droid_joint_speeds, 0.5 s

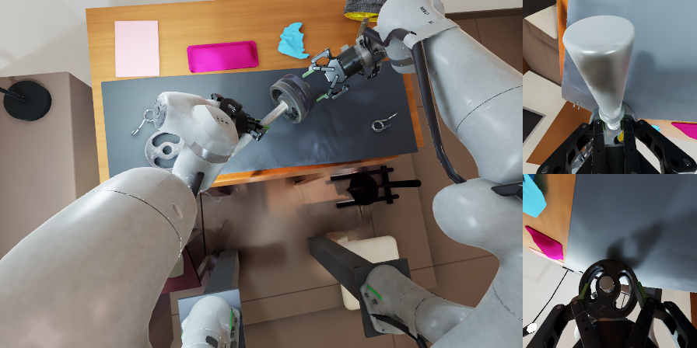R joints 6 59 -10 -64 55 100 27, 712 -125 76, -17 72 -68, -78 -52 -36, 83. L joints 5 32 -20 -114 -57 144 -93, 601 57 73, 7 -66 -75, 77 51 -37, 28. Camera 396 136 737, 7 -8 -99, -14 -99 7

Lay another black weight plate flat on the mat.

[0.00, 0.04, 0.00, 0.01, 0.02, 0.01, -0.02, 0.05, 0.00, 0.00, 0.00, 0.00, 0.00, 0.00, 0.00, 0.99]
